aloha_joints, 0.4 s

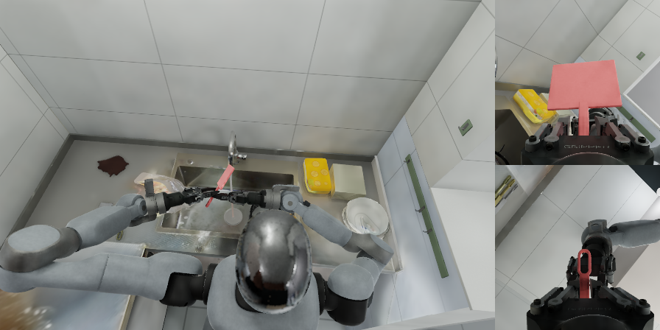R joints -27 58 -31 110 -79 28 20, 328 189 535, -10 99 13, -63 -16 76, 14. L joints 55 29 20 -122 -119 -5 58, 346 188 549, 40 -91 -12, -66 -37 65, 35. Camera -149 42 1443, 57 3 -82, 8 -100 2
[0.954, 0.512, 0.354, -2.127, -2.079, -0.084, 1.014, 0.34, -0.465, 1.008, -0.539, 1.918, -1.386, 0.486, 0.344, 0.14]

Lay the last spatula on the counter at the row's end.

[0.955, 0.508, 0.351, -2.129, -2.078, -0.083, 1.012, 0.00, -0.465, 1.008, -0.539, 1.918, -1.386, 0.486, 0.345, 0.00]
